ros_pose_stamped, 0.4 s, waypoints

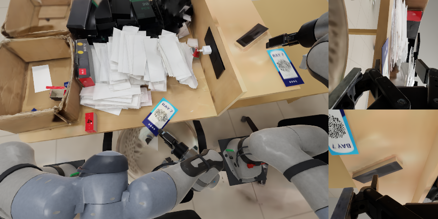R 349 -507 395, 48 -1 -87, -1 100 -2, 88. L 152 -43 29, 77 62 -15, 11 10 99, 60. Camera -12 0 852, 33 -9 -94, -15 -99 5
right_pose: {position: {x: 0.3487, y: -0.5072, z: 0.3951}, orientation: {x: -0.005, y: 0.968, z: -0.009, w: 0.250}}
right_gripper: {position: 0.0879}
left_pose: {position: {x: 0.1520, y: -0.0434, z: 0.0288}, orientation: {x: 0.327, y: 0.685, z: 0.585, w: 0.285}}
left_gripper: {position: 0.0598}

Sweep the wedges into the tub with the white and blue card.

left_pose: {position: {x: 0.1149, y: -0.0750, z: 0.0522}, orientation: {x: 0.324, y: 0.683, z: 0.590, w: 0.285}}
left_gripper: {position: 0.0596}
